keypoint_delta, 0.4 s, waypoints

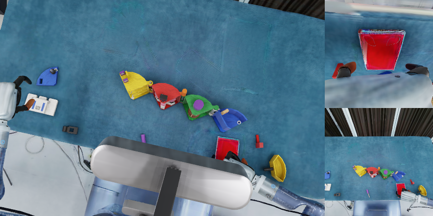R 239 1054 14, 9 86 50, -99 1 16, 93, tips 0 79 133, -8 160 135, -13 79 74, -29 85 66, -47 88 59. L -406 878 214, 48 80 37, -3 -40 92, 45, tips -1 96 120, 14 138 136, 23 76 92, 36 81 76, 55 87 71. Camera 1103, 0 98 18, 100 0 0

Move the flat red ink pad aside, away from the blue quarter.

R501505502508500498491500501l500500500 L500500500499497507500502493t500500500i500500500m500500500
